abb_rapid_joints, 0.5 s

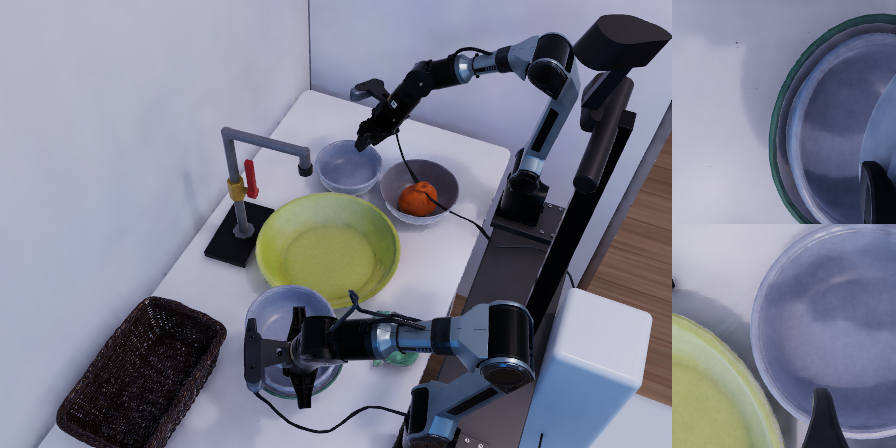R joints 5 85 -52 12 33 19, 351 -248 150, 45 15 -88, -31 -90 -31, 42. L joints 15 67 -43 -19 54 -7, 244 316 163, 35 -18 -92, 47 -82 34, 7. Camera -46 754 1186, 27 -57 -78, -90 -43 0
T_ROB_R: MoveAbsJ [4.8,85.2,-52.3,12.1,33.3,18.9], vmax, fine, tool0;
T_ROB_R: g_MoveTo 42.1;
T_ROB_L: MoveAbsJ [15.2,66.7,-42.9,-18.8,54.0,-6.7], vmax, fine, tool0;
T_ROB_L: g_MoveTo 7.4;

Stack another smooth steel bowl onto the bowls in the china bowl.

T_ROB_R: MoveAbsJ [-3.4,88.8,-53.5,19.6,31.1,7.5], vmax, fine, tool0;
T_ROB_R: g_MoveTo 42.0;
T_ROB_L: MoveAbsJ [18.0,66.6,-42.3,-20.1,55.9,-4.1], vmax, fine, tool0;
T_ROB_L: g_MoveTo 0.0;
